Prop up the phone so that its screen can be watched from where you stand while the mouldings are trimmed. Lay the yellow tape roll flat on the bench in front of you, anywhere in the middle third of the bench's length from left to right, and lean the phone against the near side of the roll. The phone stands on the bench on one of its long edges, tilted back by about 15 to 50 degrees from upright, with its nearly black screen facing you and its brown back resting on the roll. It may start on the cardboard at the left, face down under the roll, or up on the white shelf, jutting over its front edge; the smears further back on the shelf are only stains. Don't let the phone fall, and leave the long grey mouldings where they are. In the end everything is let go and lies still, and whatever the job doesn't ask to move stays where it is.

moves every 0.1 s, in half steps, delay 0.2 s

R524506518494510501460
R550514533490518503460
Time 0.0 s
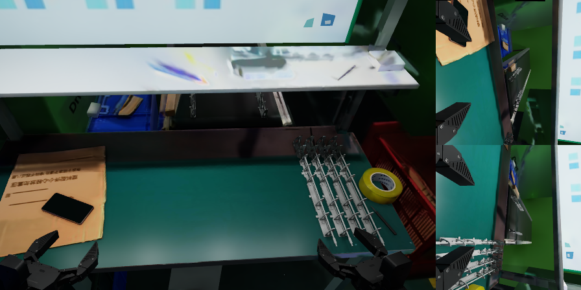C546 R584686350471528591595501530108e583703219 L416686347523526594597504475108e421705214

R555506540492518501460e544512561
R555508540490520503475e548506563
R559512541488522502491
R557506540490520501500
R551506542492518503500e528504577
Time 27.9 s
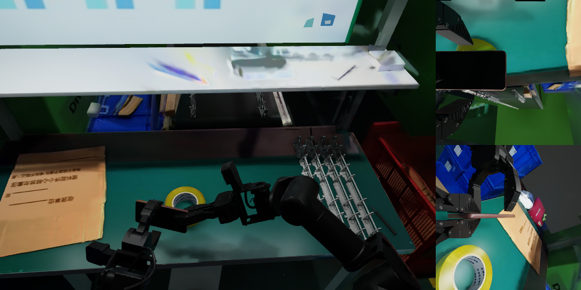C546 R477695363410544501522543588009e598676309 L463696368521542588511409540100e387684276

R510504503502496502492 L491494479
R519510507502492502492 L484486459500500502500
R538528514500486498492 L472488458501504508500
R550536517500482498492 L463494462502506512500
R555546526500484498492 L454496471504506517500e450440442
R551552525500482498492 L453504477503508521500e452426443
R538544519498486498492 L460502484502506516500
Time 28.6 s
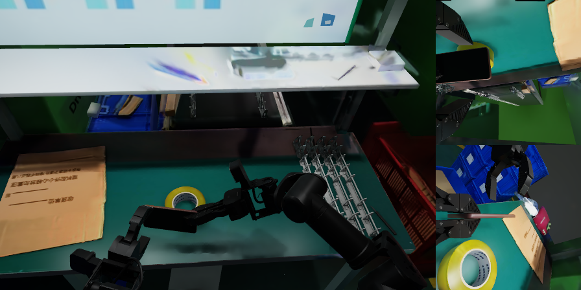C546 R485700365410543490510542590009e599673310 L456692360521540589518409537100e380676270

R529544520498492498492 L462500486502504514500
R522542519500490500492 L461500488504506515500
R520544517500492500492 L463504491504506515500
R512532514 L471500492502504512500
R505516507 L475502492501502510500
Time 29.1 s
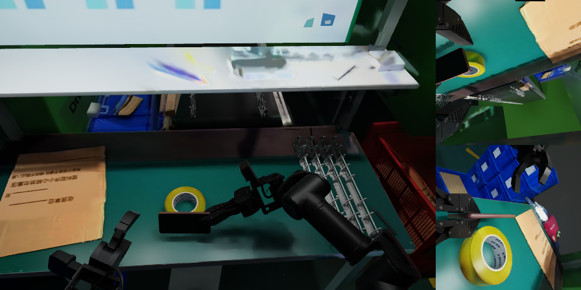C546 R494711370413544479499542591009e598672311 L446692357520539590533411531100e371657259

R500506500 L477502493503502510500
L479504493501502510500
L481506493501502508500
L484504496501502506500
L484508496499502506500
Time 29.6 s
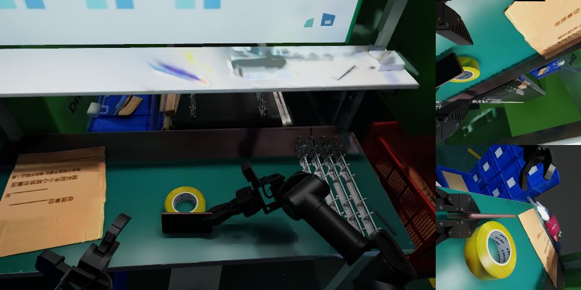C546 R495714372413544479499542591009e596673312 L440691356519538590542414528100e369645254

L484504496
L482502496501502506500
L490502497
L494504499
L496504499
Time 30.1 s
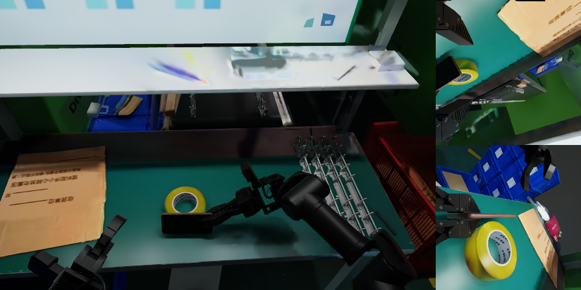C546 R495714372413544479499542591009e596673312 L437691355519538591546415525100e369639251

L496504499
L496504499
L496504499
L496504499
L496504499
L498504500
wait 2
R500504500
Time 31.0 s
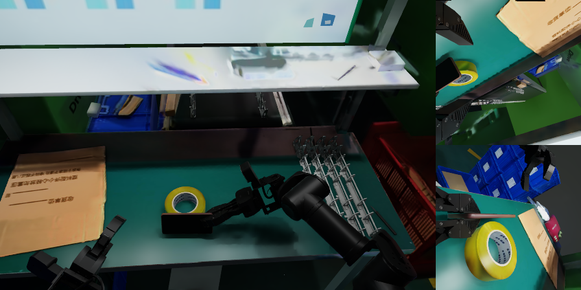C546 R495714372413544478499542591009e596673312 L437691355519538590547416526100e369638251

R498510502
R499514504
R499514504
R500514502
R500510502
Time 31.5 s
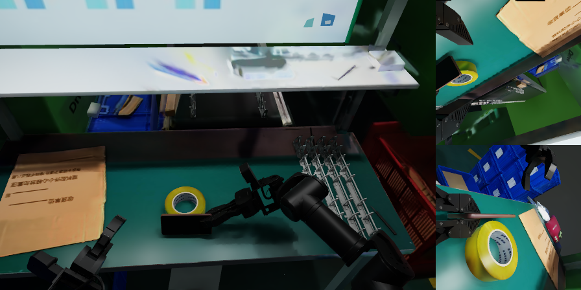C546 R494716372413543478498542591009e596674312 L437691355519538590547416526100e369638251

R502510502
R502512502
R502514500
R502514500
R502512500
